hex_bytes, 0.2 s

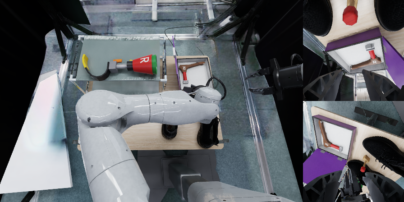R 400 518 249, -49 85 20, 20 33 -92, 41. L 233 628 277, 24 79 57, -94 4 34, 32. Camera 792, 0 95 32, 100 0 0

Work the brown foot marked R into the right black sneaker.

8008008008008008007897BE82F8F66F18157B1998
